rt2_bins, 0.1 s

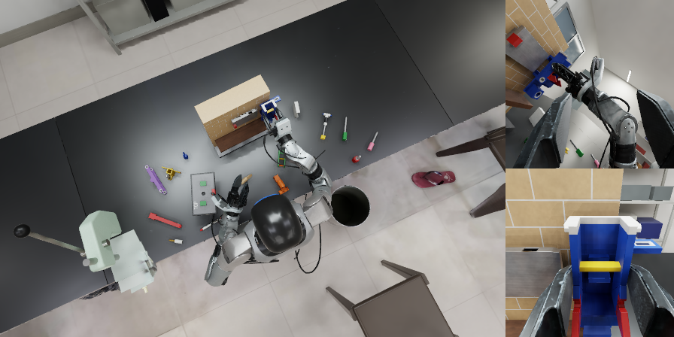R 384 -155 206, 100 5 2, 5 -100 1, 41. L 195 33 190, 58 -61 53, -75 -17 64, 52. Camera 17 69 1189, 20 -8 -98, -41 -91 -1

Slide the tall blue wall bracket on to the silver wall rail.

0 128 128 128 128 128 128 141 128 128 128 128 128 128 94
